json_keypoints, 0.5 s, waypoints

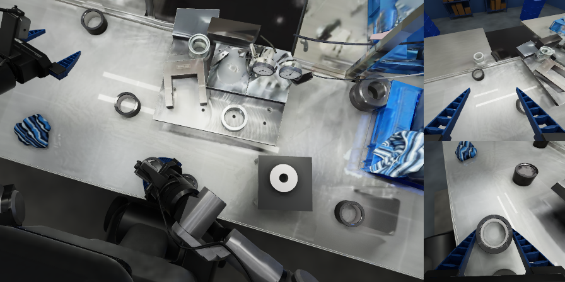R 201 49 29, 23 63 -74, 94 -34 0, 73. L 433 325 230, 78 -20 -59, -26 -96 -3, 101. Camera 225 -126 881, 13 4 -99, 28 -96 0
{"right": {"points": [173.9, -26.3, 118.3, 157.5, 65.0, 29.1, 244.8, 33.2, 28.9]}, "left": {"points": [338.9, 348.9, 300.8, 417.2, 266.9, 228.6, 448.8, 383.7, 231.7]}}

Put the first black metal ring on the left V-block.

{"right": {"points": [246.0, -56.3, 223.9, 277.8, 21.5, 134.3, 317.2, -12.3, 134.0]}}
